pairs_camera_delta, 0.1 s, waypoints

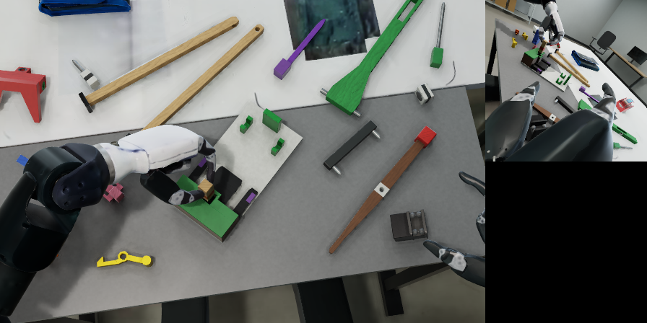R 261 69 855, -89 -37 27, 30 -91 -27, 88, tips 22 73 177, 25 176 185, 2 93 123, -16 98 125, -34 101 121. L -50 36 933, 59 58 57, 60 -78 17, 14, tips 11 94 168, 13 131 178, 20 94 118, 37 92 111, 53 94 119. Camera 1018, 0 -27 -96

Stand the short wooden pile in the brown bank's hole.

R: grip=+1 | L: position x=+0 y=+3 z=+9 rotation rx=-0.2 ry=+0.2 rz=+0.0 grip=-14 thumb thumb_x=+0 thumb_y=+0 thumb_z=+0
